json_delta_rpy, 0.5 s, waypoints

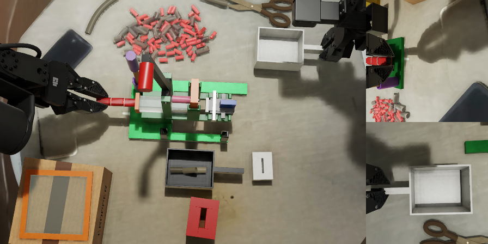R 461 -367 54, 1 7 -100, 96 -27 -1, 10. L 440 111 82, -13 -54 -83, 97 -24 1, 16. Camera 176 -3 1005, 20 -4 -98, -20 -98 0

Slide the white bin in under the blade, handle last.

{"right": {"position": {"x": -57.2, "y": 38.3, "z": 9.2}, "rotation": {"roll": -1.3, "pitch": 1.4, "yaw": 3.8}, "grip": 0.00}, "left": {"position": {"x": -4.7, "y": -18.7, "z": 0.6}, "rotation": {"roll": 0.0, "pitch": 0.1, "yaw": 0.1}, "grip": 0.13}}
